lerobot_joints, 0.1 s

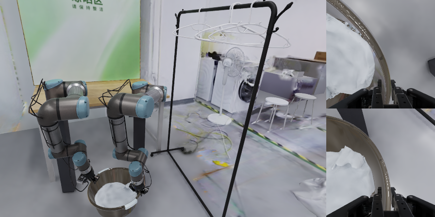R joints 248 -8 110 -174 -90 2, -376 -282 270, 28 -12 -95, -42 -91 0, 20. L joints -77 -3 118 -187 -77 -145, -229 42 269, 34 -15 -93, 42 91 0, 19. Camera -1361 -212 1304, 91 -18 -38, -16 -98 6
{"right_j1.pos": 247.8, "right_j2.pos": -7.6, "right_j3.pos": 109.9, "right_j4.pos": -174.4, "right_j5.pos": -89.8, "right_j6.pos": 2.5, "right_grip.pos": 22, "left_j1.pos": -77.5, "left_j2.pos": -3.2, "left_j3.pos": 117.8, "left_j4.pos": -186.9, "left_j5.pos": -76.9, "left_j6.pos": -144.7, "left_grip.pos": 22}

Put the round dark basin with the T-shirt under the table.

{"right_j1.pos": 247.2, "right_j2.pos": -5.0, "right_j3.pos": 107.7, "right_j4.pos": -174.0, "right_j5.pos": -89.9, "right_j6.pos": 1.4, "right_grip.pos": 0, "left_j1.pos": -78.3, "left_j2.pos": -0.7, "left_j3.pos": 115.3, "left_j4.pos": -185.7, "left_j5.pos": -77.0, "left_j6.pos": -146.2, "left_grip.pos": 0}
